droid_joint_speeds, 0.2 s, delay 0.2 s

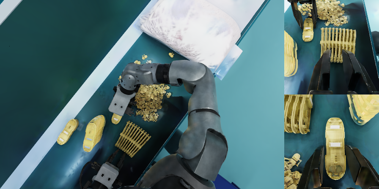R joints -48 -53 57 12 14 -7 59, 223 -93 12, -14 61 -78, 97 24 2, 32. L joints 11 28 -11 -46 11 28 -69, 125 19 73, 10 -85 -51, -99 -11 0, 17. Camera 136 -108 759, 8 -10 -99, -78 -63 0

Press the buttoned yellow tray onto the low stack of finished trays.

[-0.33, 0.16, -0.14, 0.73, 0.18, -0.20, 0.39, 0.75, 0.00, 0.00, 0.00, 0.00, 0.00, 0.00, 0.00, 0.79]
